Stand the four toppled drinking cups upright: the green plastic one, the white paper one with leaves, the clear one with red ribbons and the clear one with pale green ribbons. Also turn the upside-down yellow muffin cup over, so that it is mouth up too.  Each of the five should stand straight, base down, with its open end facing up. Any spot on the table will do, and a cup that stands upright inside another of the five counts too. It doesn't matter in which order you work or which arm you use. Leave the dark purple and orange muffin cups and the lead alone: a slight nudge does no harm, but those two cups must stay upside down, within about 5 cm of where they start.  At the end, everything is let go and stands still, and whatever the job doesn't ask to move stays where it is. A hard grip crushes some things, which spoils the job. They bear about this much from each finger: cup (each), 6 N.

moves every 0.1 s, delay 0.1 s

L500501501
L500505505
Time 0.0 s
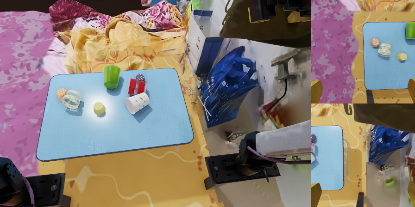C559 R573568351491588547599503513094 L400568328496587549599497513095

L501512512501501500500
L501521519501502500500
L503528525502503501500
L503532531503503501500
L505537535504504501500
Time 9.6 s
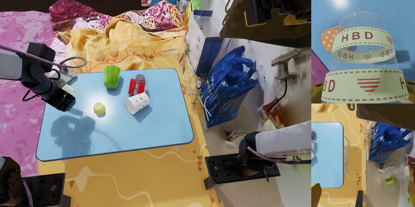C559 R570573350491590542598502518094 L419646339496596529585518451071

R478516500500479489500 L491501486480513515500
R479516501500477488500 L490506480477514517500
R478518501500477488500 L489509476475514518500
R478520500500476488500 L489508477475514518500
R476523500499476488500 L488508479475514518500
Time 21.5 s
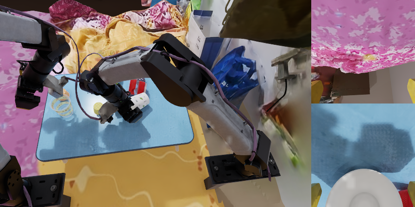C559 R484663343529594520439502580094 L397629334435573480529499404094

R500500500500500500475
R501500500500500500486
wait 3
R500490499499500502500
R500481497498500503500
R500474496494500508500
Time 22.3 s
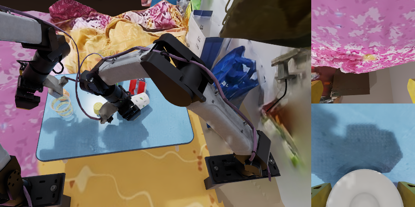C559 R485663343529594520439502579071 L397629334435573480529499404094

R498468494491500513500
R494462495488501519500
R488458497488501523500
R485461496488500524500
R485465494488499524500
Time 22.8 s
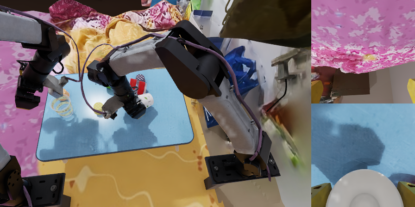C559 R488656340516599504441506580071 L397629334435573480529499404094

R486472493490499521500
R486475494492499518500
R485478497496499514500
R485480499498499511500
R487481501500499509500
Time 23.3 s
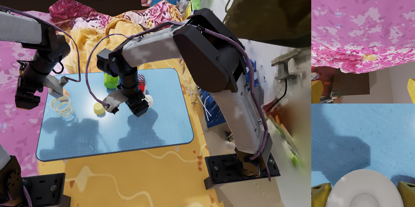C559 R487653337503600493440507579071 L397629334435573480529499404094

R489481502501500507500
R490481503501500506500
R491481503501500506500
R492483503502500506500
R494487503501500504500
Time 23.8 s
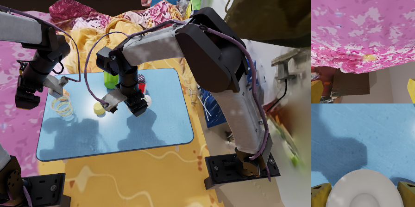C559 R485650337498600493439504579071 L397629334435573479529499404094

R496494502
hold
R499502501
R499502501
R500502501
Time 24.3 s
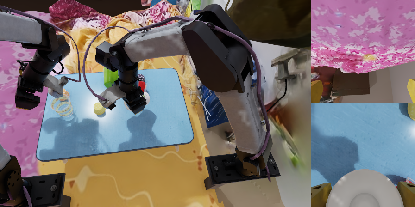C559 R484647338495600494439502579071 L397629334435573479529498404094

R501504499
R502505499
R502505499
R502504499
R502505499
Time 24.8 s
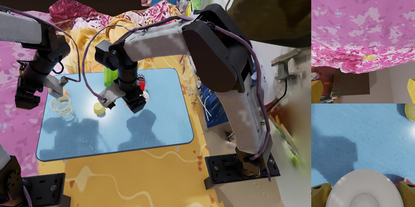C559 R484647338495600494439502579071 L397629334435573479529498404094

R501504499
R501503500
R501502500
hold
hold
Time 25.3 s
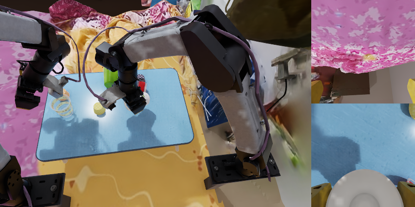C559 R484648338497600493439503579071 L397629334435573479529498404094

hold
R500497498498500504500 L504501506502497499500
R501494496495500508500 L509501511504494498500
R501491493490500514500 L514502518507488495500
R501485490487500518500 L518506522510483492500
R497478490487500523500 L521510522510479490500
R493475489487499526500 L523511520510477490500
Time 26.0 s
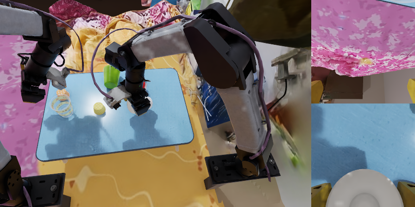C559 R487649336486597481441508580071 L400628340442579480540506409094

R492477487486499527500 L525511522510476489500
R492481487485498527500 L525511522511475489500
R493483487485498527500 L527511524511475489500
R494483488485498528500 L528511525511475489500
R494482488486499528500 L529512527511475489500
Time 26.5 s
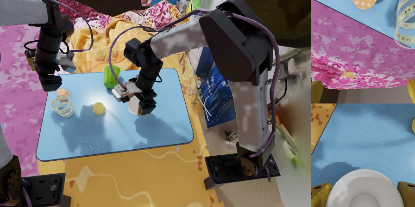C559 R488648332462585463440509580071 L408629350457588479565514425094

R494481490486499529500 L530512527511475488500
R494482491486499529500 L531512528510475488500
R494483492486498529500 L531512529511475488500
R496490492486498526500 L532513530511475488500
R499498490486498523500 L531513529511476488500
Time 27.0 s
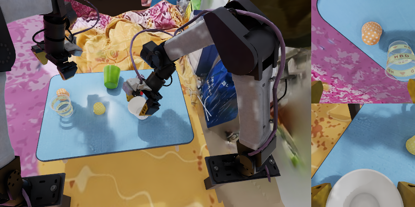C559 R488645332439562451440504580071 L417631361474595484585515449094

R500509489489498516500 L531513530511476488500
R500515489492499512500 L531513531511476488500
R498509492496499508500 L530513531512475488500
R498503494497499506500 L529513530512477489500
R498498495498499504500 L524512525510482491500
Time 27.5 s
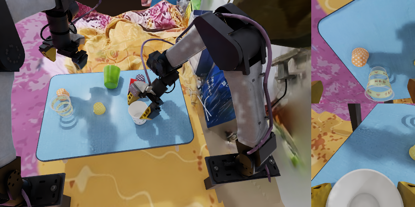C559 R488649330433551446438503579071 L425632369488599492597510477094

R499499495498500503500 L523511526510484492500
R499499495498500503500 L521511525510486492500
R499499495498500502500 L520511525510487492500
R500499494 L518511523509489493500
R501500496 L517511521508491494500
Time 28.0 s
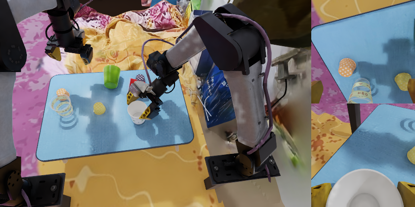C559 R488649330432549445438502579071 L429633374495600499600505495094

R501500497 L516511519507493495500
L516511519506494495500
L516511518505495496500
L514511517505496496500
L513510516505498497500
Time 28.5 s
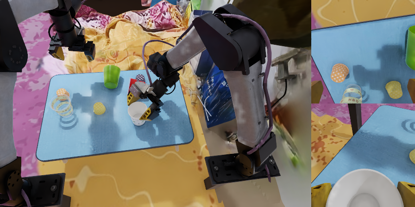C559 R488649329432548445438502579071 L432634376498600503600502502094

L511509515504499497500
L510509513504499497500
L510509513503500497500
L509509512503500497500
L509509512503500497500
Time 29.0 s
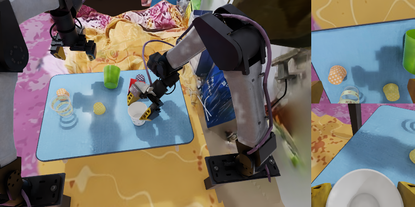C559 R488649329432548445438503579071 L432634378499600504600501504094

L508508510503500498500
L506505507
L503501505
L501499503
hold
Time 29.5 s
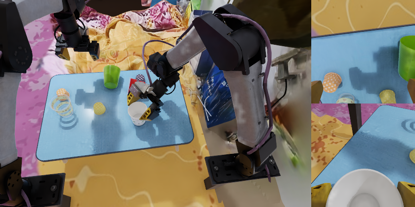C559 R488649329432548445438503579071 L435636380501600507600499503094

hold
hold
hold
R500499500500500500524 L513504501
R500500500500500500524 L527508503
R500500500500500500513 L530509503
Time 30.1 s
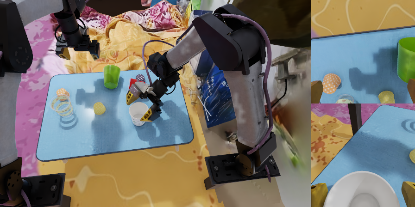C559 R488649329432548445438503579093 L437636381501600508600499504094

R500491500 L536513501
R500483500 L536514500
R500475500 L537514501
R499475501 L525511498497498501500
R499471502501501503500 L524511496497498501500
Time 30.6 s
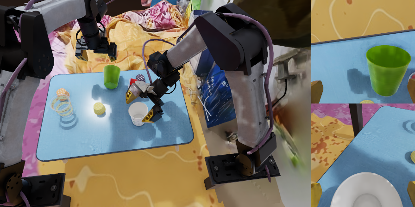C559 R488646328432548444438504579094 L454641384502600509600498502094

R500470502500503504500 L524510496497498501500
R504467501498507507478 L521509498497498501500
R507464501496510510478 L516509497497498502500
R510458502496513513489 L508507493496499502500
R512453507497516516500 L501505491496499502500
